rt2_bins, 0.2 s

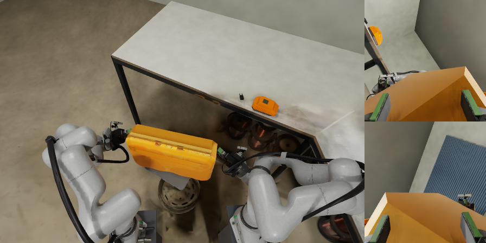R 360 -175 1029, 51 71 48, 55 16 -82, 90. L 499 275 1027, 4 -88 47, -33 43 84, 91. Camera -178 22 2120, 55 -2 -83, -5 -100 -2

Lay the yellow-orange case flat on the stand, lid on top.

0 126 130 130 130 129 127 0 126 127 131 127 124 127 0
